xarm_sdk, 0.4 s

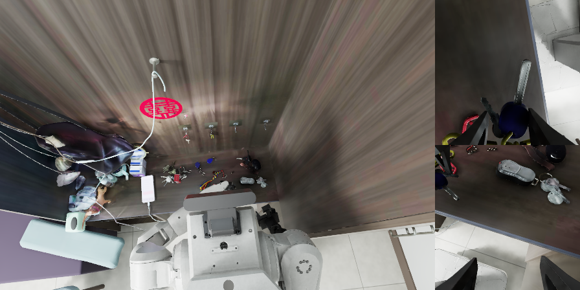R 208 -232 100, 71 23 -66, 31 -95 0, 59. L 311 -74 54, -4 -12 -99, -97 23 1, 37. Camera 35 7 1520, 38 -3 -93, -10 -99 -1
right.set_servo_cartesian([207.8, -232.0, 99.9, -179.9, -48.3, 17.9])
right.set_gripper_position(556)
left.set_servo_cartesian([311.5, -73.6, 54.0, 179.5, -7.3, -103.5])
left.set_gripper_position(352)

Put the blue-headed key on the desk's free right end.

right.set_servo_cartesian([207.7, -232.0, 99.8, -180.0, -48.3, 18.0])
right.set_gripper_position(564)
left.set_servo_cartesian([308.6, -202.7, 48.4, 179.8, -8.1, -103.3])
left.set_gripper_position(157)
